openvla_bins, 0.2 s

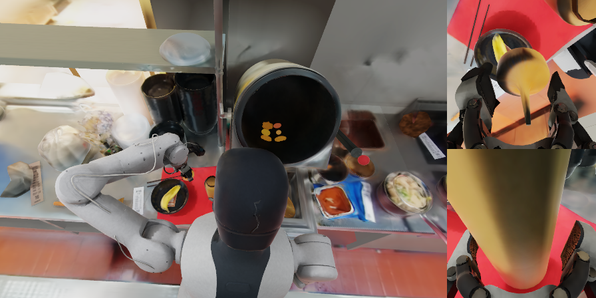R -50 215 1197, -87 -39 31, 50 -73 47, 108. L -172 117 1035, 6 49 87, 69 62 -39, 64. Camera 1331, 1 -54 -84

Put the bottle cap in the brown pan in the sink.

128 129 129 128 128 128 233 128 128 128 128 128 128 102
